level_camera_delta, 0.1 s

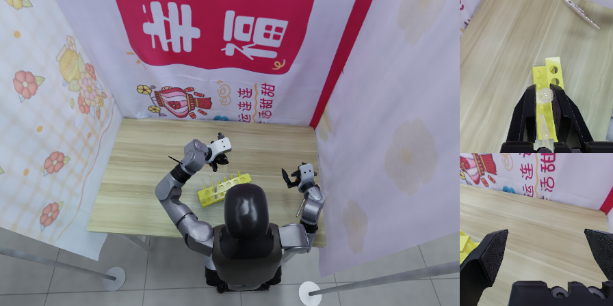R 241 958 484, -30 31 90, 95 2 31, 82. L -19 904 489, 60 78 18, 30 0 -96, 13. Camera 1137, -1 87 50, 100 1 0

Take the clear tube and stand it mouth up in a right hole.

R500500500 L489456504496496489487
